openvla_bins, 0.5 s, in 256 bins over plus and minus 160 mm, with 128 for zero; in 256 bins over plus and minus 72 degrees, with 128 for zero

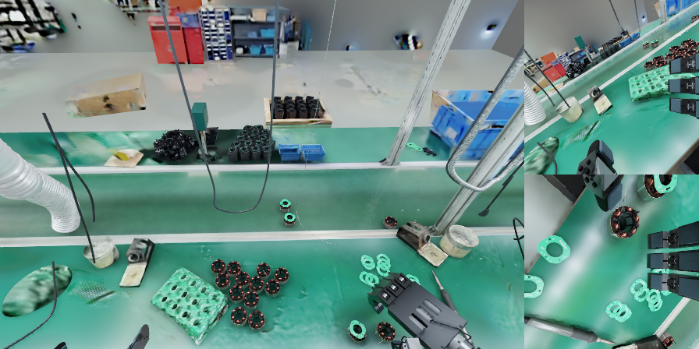R 356 420 680, 22 75 63, -10 66 -75, 73, tips -113 -55 137, -130 -137 139, -105 -158 137, -79 -175 130. L -408 396 578, -29 -32 90, 95 -18 25, 114, tips -111 41 144, -161 174 130, -136 197 130, -109 215 122. Base. Camera 819, 0 -75 -66

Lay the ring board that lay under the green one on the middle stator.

128 110 112 128 128 128 161 128 128 128 128 128 128 128 128 128 128 128 128 128 128 128 128 128 128 255 128 128 128 128 128 128 128 128 128 128 128 128 128 128 128
